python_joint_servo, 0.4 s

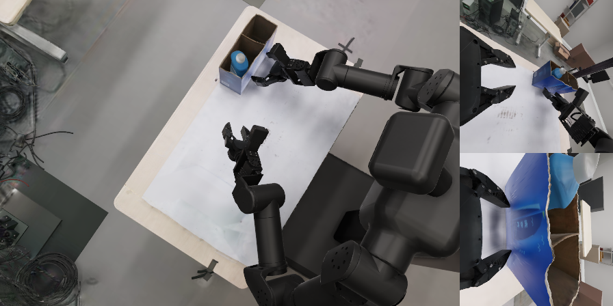R joints -6 -24 15 -80 -34 27 -11, 537 -299 21, 75 1 -67, 0 -100 -1, 108. L joints -17 32 -48 -114 -6 43 -22, 459 -6 152, 52 -57 -64, -85 -38 -37, 51. Camera 298 303 1442, 10 -17 -98, -85 -53 1
right.servo_j([-0.102, -0.418, 0.267, -1.402, -0.586, 0.469, -0.199])
right.gripper.move(0.108)
left.servo_j([-0.305, 0.550, -0.830, -1.984, -0.104, 0.758, -0.392])
left.gripper.move(0.051)

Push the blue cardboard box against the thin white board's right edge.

right.servo_j([0.017, -0.457, 0.238, -1.561, -0.619, 0.496, -0.245])
